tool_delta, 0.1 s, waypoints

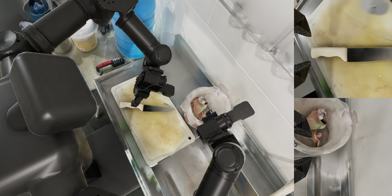R 297 747 200, 40 86 32, 46 11 -88, 42. L -71 850 348, -37 93 5, -12 0 -99, 54. Camera 1080, 0 93 38, 100 0 0

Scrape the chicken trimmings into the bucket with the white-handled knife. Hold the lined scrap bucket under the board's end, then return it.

done
